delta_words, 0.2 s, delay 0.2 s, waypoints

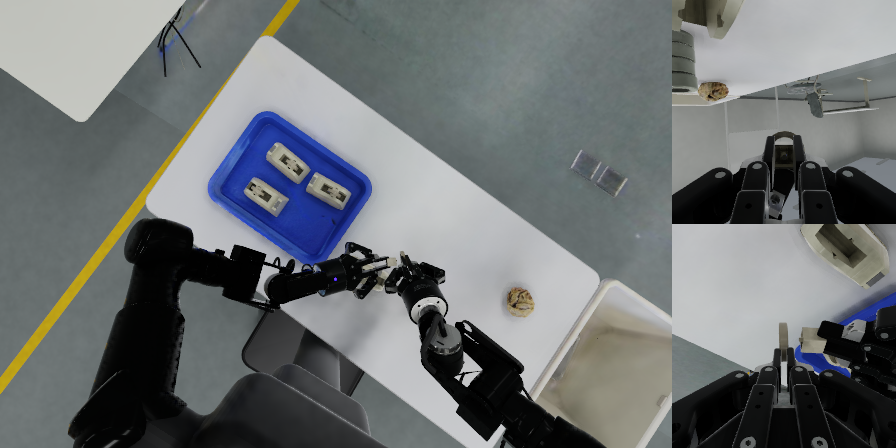R 158 826 -57, -9 87 49, -98 0 -19, 8. L 112 858 -62, 90 39 20, -18 -8 98, 17. Camera 1003, 0 100 3, 100 0 0

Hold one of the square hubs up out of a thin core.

R right 0 tipaway 0 close 8 L left 14 up 2 near 2 tipnear 7 ccw 1 tipleft 11 close 6
